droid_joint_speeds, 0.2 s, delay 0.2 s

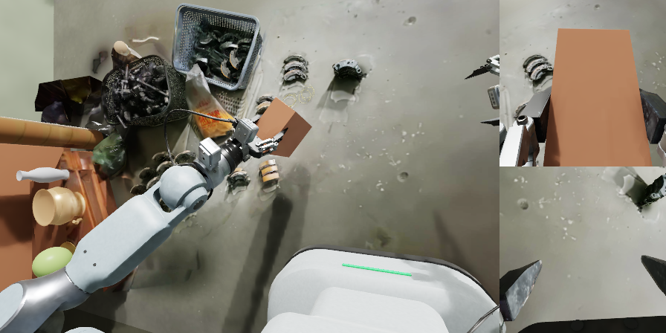R joints -28 39 -18 84 -5 7 -69, 446 -201 225, 2 50 -87, 93 32 20, 101. L joints 32 -4 40 -118 -66 12 0, 414 232 309, 55 -45 -71, -63 -78 0, 65. Camera 295 -2 991, 1 41 -91, 0 -91 -41

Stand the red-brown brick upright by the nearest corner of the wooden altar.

[0.00, 0.00, 0.00, 0.00, 0.00, 0.00, 0.00, 0.00, 0.18, 0.37, 0.31, -0.31, -0.40, -0.65, -0.77, 0.76]
